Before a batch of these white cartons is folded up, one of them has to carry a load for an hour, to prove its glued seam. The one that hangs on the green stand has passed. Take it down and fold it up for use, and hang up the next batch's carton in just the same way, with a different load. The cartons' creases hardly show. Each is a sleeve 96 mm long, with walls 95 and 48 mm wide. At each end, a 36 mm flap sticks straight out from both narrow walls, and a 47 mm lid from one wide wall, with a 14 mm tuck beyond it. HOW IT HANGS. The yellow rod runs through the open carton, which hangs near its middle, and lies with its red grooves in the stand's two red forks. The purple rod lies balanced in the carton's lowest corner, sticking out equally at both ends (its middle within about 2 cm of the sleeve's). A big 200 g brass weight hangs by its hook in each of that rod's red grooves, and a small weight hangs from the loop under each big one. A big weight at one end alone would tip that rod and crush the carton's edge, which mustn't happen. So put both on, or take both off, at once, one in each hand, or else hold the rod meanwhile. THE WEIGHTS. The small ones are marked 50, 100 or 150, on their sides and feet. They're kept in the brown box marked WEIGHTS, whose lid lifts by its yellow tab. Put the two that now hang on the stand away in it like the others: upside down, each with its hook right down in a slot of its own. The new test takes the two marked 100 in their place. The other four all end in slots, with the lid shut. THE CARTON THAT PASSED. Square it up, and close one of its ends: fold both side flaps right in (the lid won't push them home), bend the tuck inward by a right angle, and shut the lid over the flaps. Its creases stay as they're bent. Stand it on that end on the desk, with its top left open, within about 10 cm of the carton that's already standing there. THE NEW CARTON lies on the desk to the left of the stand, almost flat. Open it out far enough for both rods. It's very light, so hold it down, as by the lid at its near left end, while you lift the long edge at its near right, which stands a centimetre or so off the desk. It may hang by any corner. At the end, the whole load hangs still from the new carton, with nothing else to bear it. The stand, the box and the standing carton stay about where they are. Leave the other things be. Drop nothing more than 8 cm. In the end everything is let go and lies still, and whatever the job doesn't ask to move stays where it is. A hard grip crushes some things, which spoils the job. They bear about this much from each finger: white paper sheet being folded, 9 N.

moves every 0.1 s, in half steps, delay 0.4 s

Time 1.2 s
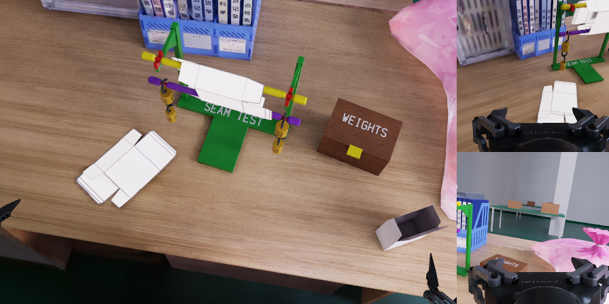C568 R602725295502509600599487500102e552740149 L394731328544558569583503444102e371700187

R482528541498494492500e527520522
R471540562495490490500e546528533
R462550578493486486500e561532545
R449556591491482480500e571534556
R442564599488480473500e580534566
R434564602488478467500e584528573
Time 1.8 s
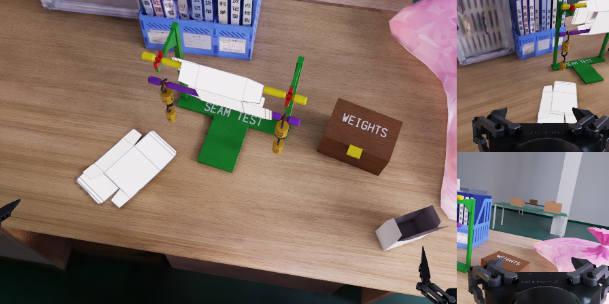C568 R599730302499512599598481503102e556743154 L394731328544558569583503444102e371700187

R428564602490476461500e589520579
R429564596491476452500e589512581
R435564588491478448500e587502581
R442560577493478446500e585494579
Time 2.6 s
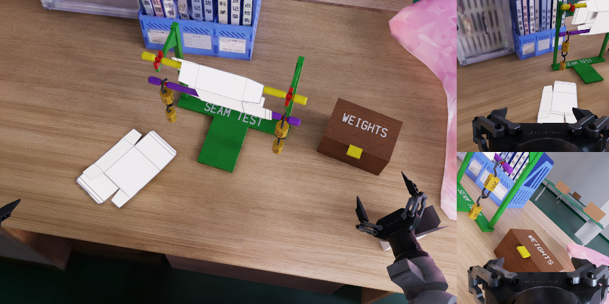C568 R575756339485532593567434534102e588750181 L394731328544558569583503444102e371700187

R497530526500488460500e544474540
R501522518500490470500e532480528
R505514510499494482500e519486515
R504508502500498492500e508494506
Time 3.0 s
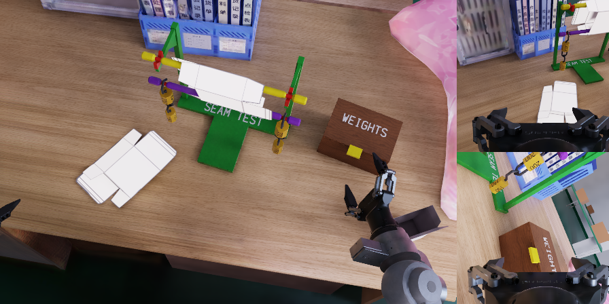C568 R571765349488538592533414540102e600746193 L394731328544558569583503444102e371700187

hold
hold
R502504500
R502504500
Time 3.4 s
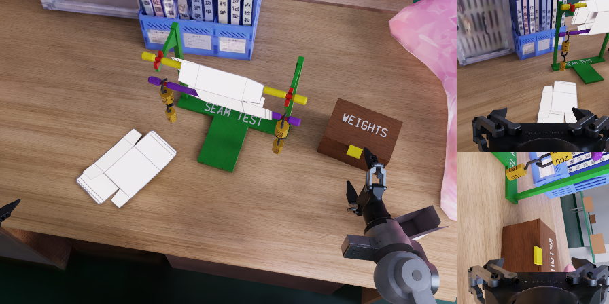C568 R571768352490540591518411541102e605744197 L394731328544558569583503444102e371700187

hold
hold
hold
hold
R503502512500500500460
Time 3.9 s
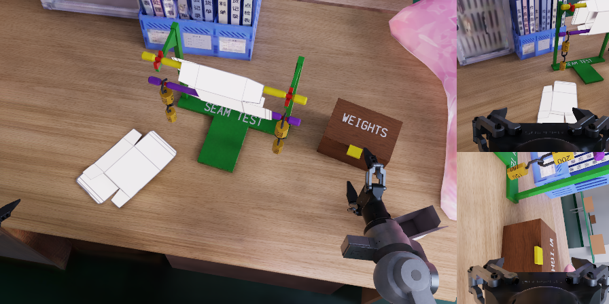C568 R571768352490540591518411541102e605743198 L394731328544558569583503444102e371700187

R505506522500500500460
R503504520500500500460
R501506520500500502471
R501506526500500502483
R503504520500500500492
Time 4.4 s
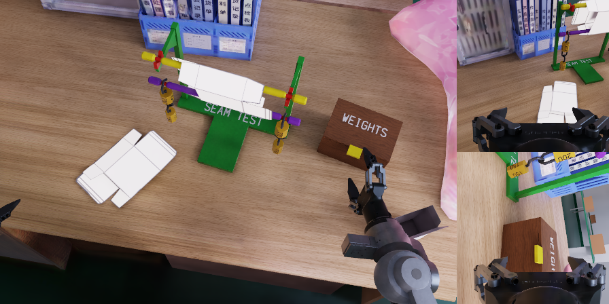C568 R572768353490540591518410541073e605744199 L394731328544558569583503444102e371700187

R501502520
R501506524
R501504520
R501490510494500504500
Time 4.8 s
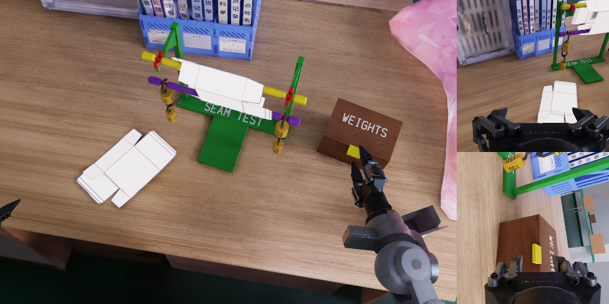C568 R574770357490540591518410541045e604745203 L394731328544558569583503444102e371700187

R498478504490500505500
R500464508492500504500
R500462508492500504500
R503462510492500504500
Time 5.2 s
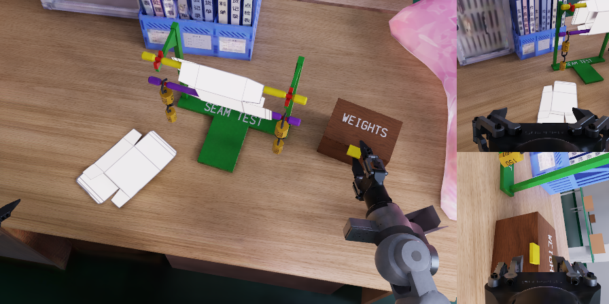C568 R574771360490542590518412543044e604746206 L394731328544558569583503444102e371700187

R503460512492500504500
R505460512492500504500
R505460512492500504500
R505468510494500504500
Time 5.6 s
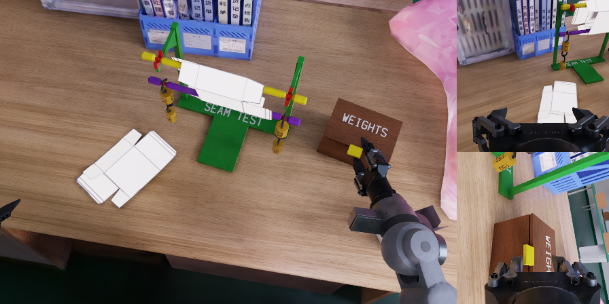C568 R574766361488548587521416550044e606744211 L394731328544558569583503444102e371700187

R507470514494500504500
R509474516492502504500
R509468520492502504500
R503472518490500507500
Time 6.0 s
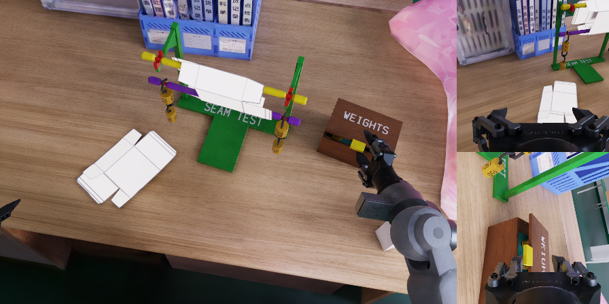C568 R574760363486553584524420555044e608742217 L394731328544558569583503444102e371700187

R503470520490500507500
R503476516494500504500e492500537
R503478518494500504500e490500537
R503482520490500505500
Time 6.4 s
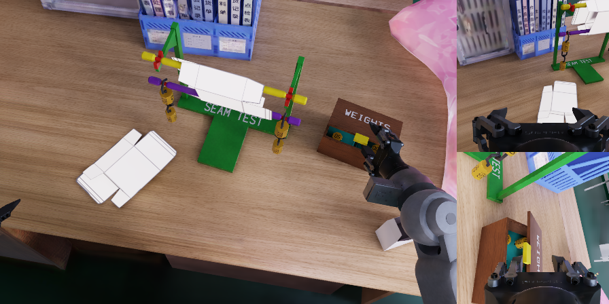C568 R576755365485559580527425560044e609741224 L394731328544558569583503444102e371700187

R507474524490500505500
R507476524490500507500
R507478524490500507500
R505482520492500504500
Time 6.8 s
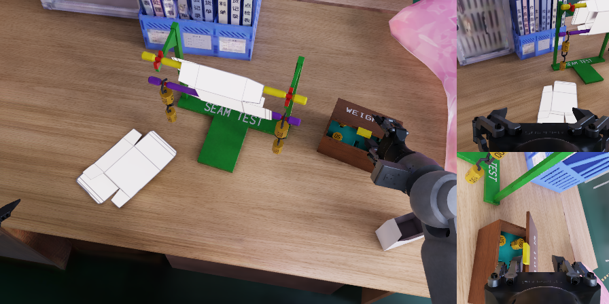C568 R578752368484563576529430565044e609739232 L394731328544558569583503444102e371700187

R503486520492500504500
R503488522490500507500
R508486528490500507500
R508484528490500505500
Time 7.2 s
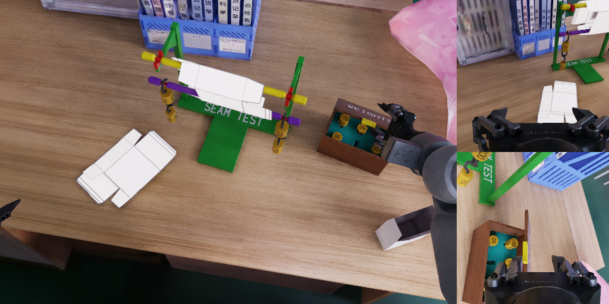C568 R580748372482568571531435570044e609735241 L394731328544558569583503444102e371700187

R508486528490500505500
R503488520492500504500
R503492520492498504500e510466528
R503494524490498507500e510458531
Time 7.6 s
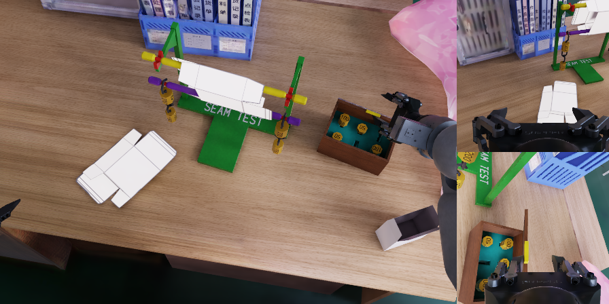C568 R582746377480572566533442574044e609731248 L394731328544558569583503444102e371700187

R518494529490502505500
R516494527488502505500
R506496528488498505500
R503496522492498504500e505462526
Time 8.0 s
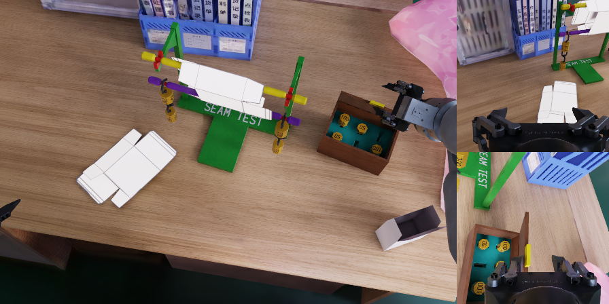C568 R582744381476576561534448578044e609725255 L394731328544558569583503444102e371700187

R503500520492500504500e507460520
R513502519492502502500
R511502521492500504500
R503502520492498504500
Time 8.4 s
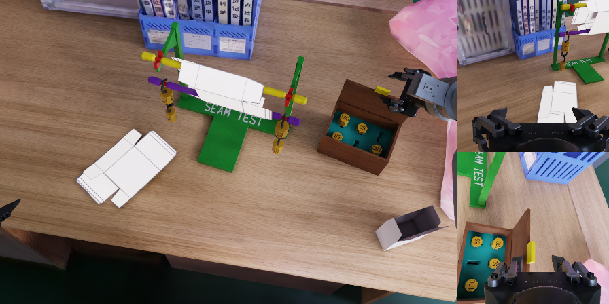C568 R584743386473579556536455582044e608718262 L394731328544558569583503444102e371700187

R501502518492500504500e497464524
R501500516492500504500e501462520
R509502514494500500500
R505500514496500502500
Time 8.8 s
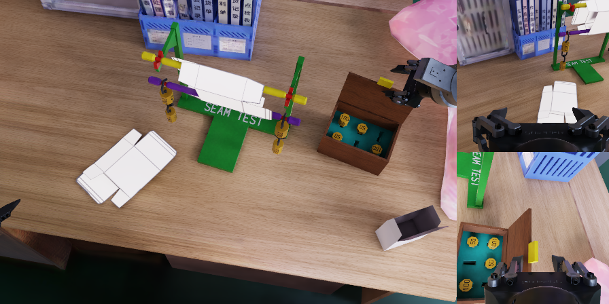C568 R588744390472581551537460584044e608712267 L394731328544558569583503444102e371700187

R496500508
R498488498e508476502
R499478490e518472493
R511472487
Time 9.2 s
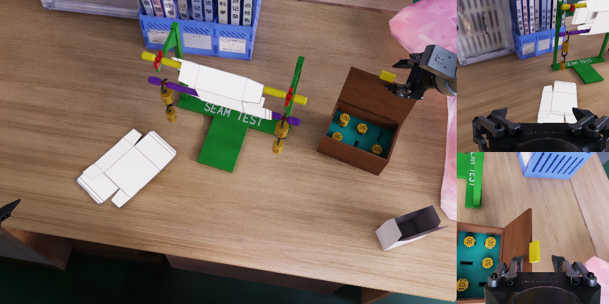C568 R589745392471583548538464585044e608706270 L394731328544558569583503444102e371700187

R507474490
R500486494
R496492498e504488500
R494496498e502490502
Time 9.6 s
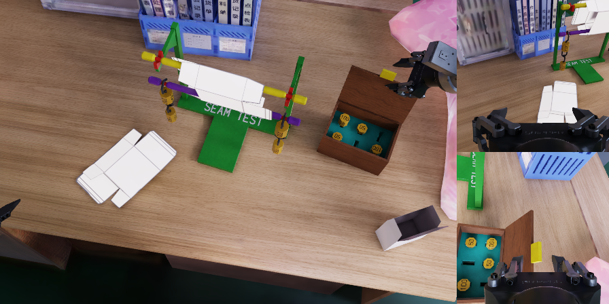C568 R590742391470583548538465585044e609703270 L394731328544558569583503444102e371700187

R500496500
R498496500
R498496500
R496498500
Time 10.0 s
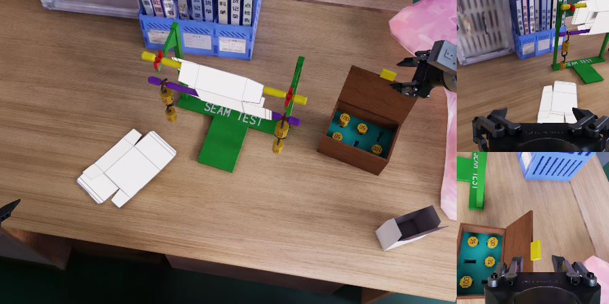C568 R590741390470583547538465585044e610702269 L394731328544558569583503444102e371700187

R498498500
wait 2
L500502502e500502500
L500506508502500498500e500506502
L503512516504498498500e500512506
L503518522506498496500e501520510
L508522530506498494500e499526514
L508528538508496492500e497530520
L514532543510496491500e499536522
